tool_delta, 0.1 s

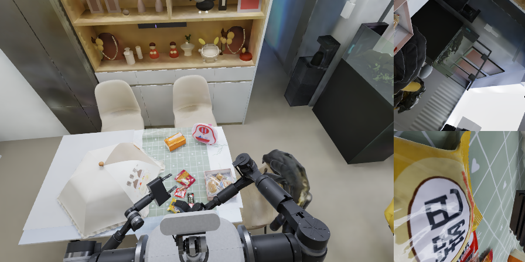R -163 1298 444, -64 64 42, -54 -77 35, 62. L -175 1107 531, 71 14 69, -32 -80 50, 80. Camera 1342, -2 77 64, 100 2 0

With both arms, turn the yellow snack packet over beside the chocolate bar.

R500499466500501500501 L501497501500500500500
